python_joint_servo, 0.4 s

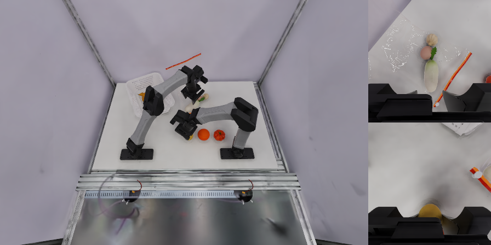R joints 69 96 57 -34 4 12, 113 -17 34, 17 26 -95, 84 -55 0, 54. L joints -44 135 132 -73 0 2, 339 -23 110, 17 -18 -97, -73 -69 -1, 70. Camera -339 -6 955, 51 2 -86, 0 -100 -2
right.servo_j([1.206, 1.668, 1.000, -0.589, 0.072, 0.204])
right.gripper.move(0.054)
left.servo_j([-0.770, 2.357, 2.307, -1.272, 0.007, 0.041])
left.gripper.move(0.070)

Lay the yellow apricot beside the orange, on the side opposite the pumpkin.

right.servo_j([1.204, 1.659, 1.002, -0.590, 0.072, 0.204])
right.gripper.move(0.030)
left.servo_j([-0.773, 2.371, 2.317, -1.278, 0.008, 0.045])
